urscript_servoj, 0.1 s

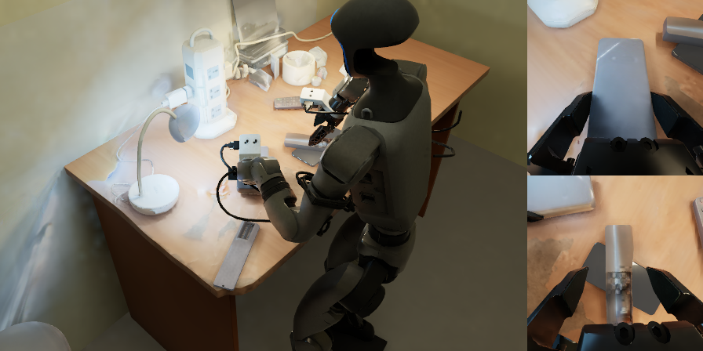R joints -8 -42 -9 -37 93 83 -45, 207 -175 59, 46 16 -87, 30 -95 -1, 81. L joints -30 21 -23 -10 5 55 -41, 287 1 23, 34 -65 -68, -87 -50 3, 77. Camera -218 807 898, 37 -63 -68, -86 -51 0
servoj([-0.1406, -0.7280, -0.1515, -0.6378, 1.6279, 1.4473, -0.7864]) # right
rq_move(3) # right
servoj([-0.5248, 0.3617, -0.4023, -0.1809, 0.0850, 0.9613, -0.7153]) # left
rq_move(14) # left

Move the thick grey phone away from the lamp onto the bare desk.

rq_move(0) # right
servoj([-0.5223, 0.3516, -0.4095, -0.1276, 0.0921, 0.8987, -0.6917]) # left
rq_move(57) # left
